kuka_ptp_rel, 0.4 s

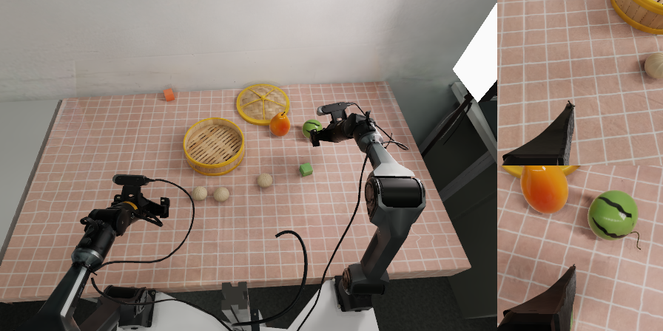R joints -5 106 -78 16 37 -26, 471 -305 116, 51 11 -85, 20 -98 -1, 100. L joints -8 57 -34 -2 35 2, 255 260 139, 58 -9 -81, -15 -99 0, 99. Camera -126 -10 912, 53 -3 -85, -7 -100 -1

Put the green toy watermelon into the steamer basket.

R: PTP_REL {A1 -0.04, A2 7.21, A3 -8.31, A4 1.92, A5 1.47, A6 -3.55}
L: PTP_REL {A1 -0.08, A2 0.11, A3 -0.04, A4 0.09, A5 -0.04, A6 -0.20}
L: GRIP(99.6)
